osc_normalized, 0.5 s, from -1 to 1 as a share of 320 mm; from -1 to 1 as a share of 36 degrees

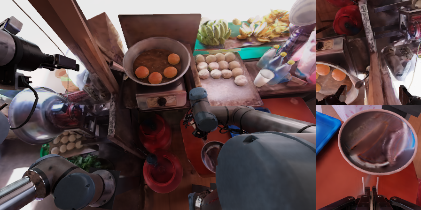R 302 -210 -18, -37 -28 -88, -60 80 0, 6. L 373 355 427, 50 -3 -87, 1 100 -3, 88. Camera 85 -12 759, 46 10 -88, 11 -99 -5

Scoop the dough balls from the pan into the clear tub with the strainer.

[-0.159, 0.255, 0.332, 0.177, -0.227, 0.209, 1.00, 0.000, 0.000, 0.000, 0.000, 0.000, 0.000, -1.00]
